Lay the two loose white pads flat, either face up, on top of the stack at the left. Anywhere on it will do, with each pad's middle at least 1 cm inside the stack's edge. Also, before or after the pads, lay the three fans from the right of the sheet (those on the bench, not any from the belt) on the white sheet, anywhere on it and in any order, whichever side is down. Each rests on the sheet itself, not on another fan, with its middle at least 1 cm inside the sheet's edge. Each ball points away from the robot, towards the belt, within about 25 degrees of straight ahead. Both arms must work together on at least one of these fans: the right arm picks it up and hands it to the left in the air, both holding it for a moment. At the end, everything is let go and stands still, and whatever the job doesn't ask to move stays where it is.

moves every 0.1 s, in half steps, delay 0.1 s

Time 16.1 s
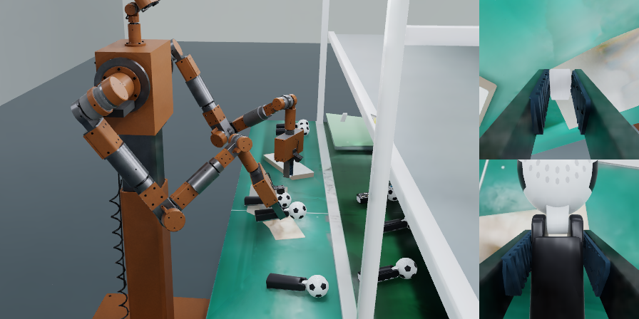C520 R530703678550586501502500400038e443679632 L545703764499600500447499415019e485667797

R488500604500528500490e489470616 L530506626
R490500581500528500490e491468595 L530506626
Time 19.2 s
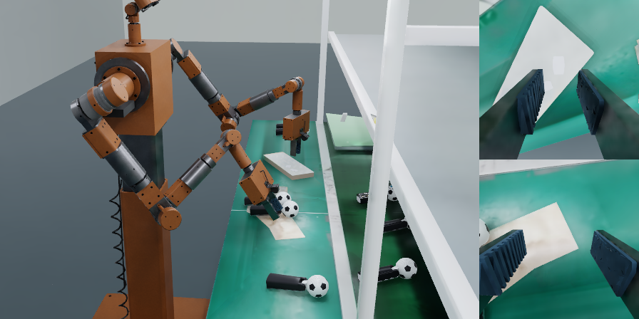C520 R528699662555583487477500403060e439682629 L554695801500600500448499414030e488659818

R496500362497508494500e464518425
R496498362497508494500e463514429
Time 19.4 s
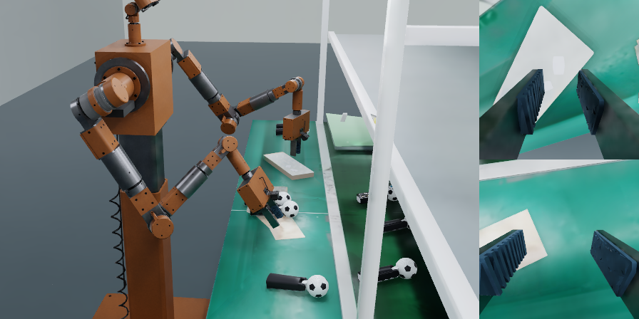C520 R528698644557581485474500403060e434685618 L554695801500600500448499414030e488659818

R495498364498508496500
R496498362498510496500
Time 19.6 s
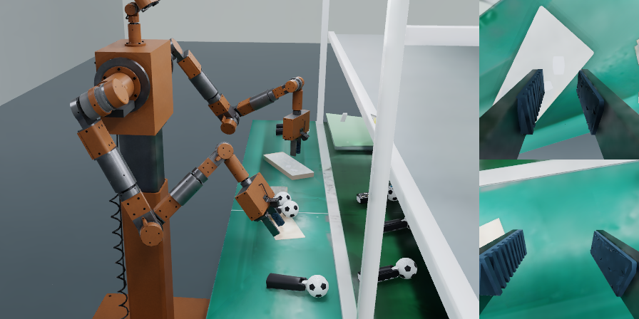C520 R527698630557580483472500404060e431686610 L554695801500600499448499414030e488659818

R496498362497510494500
R494498362497508494500
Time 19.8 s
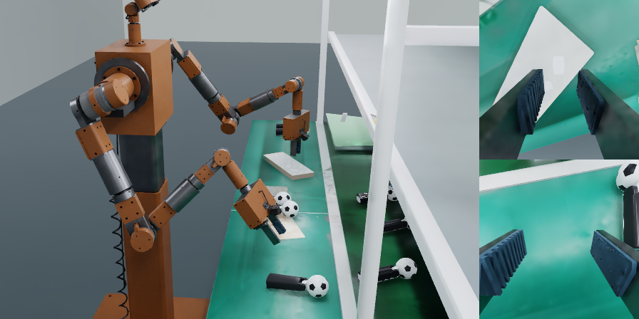C520 R527698616559579481468500405060e427686601 L554695801500600499448499414030e488659818

R495498368498508496500
R496498374498508496500
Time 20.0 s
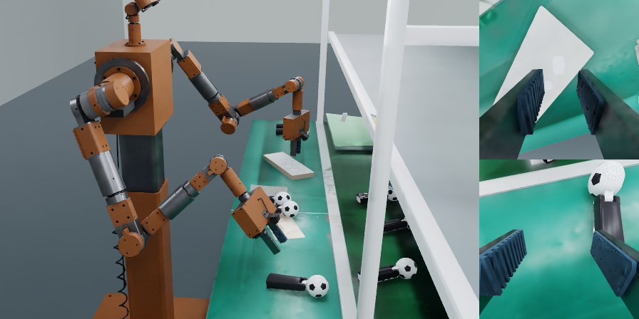C520 R527698602560577479466500406060e423685593 L554695801500600499448499414030e488659818

R497498406498506496500e472494461
R496498436e480496478
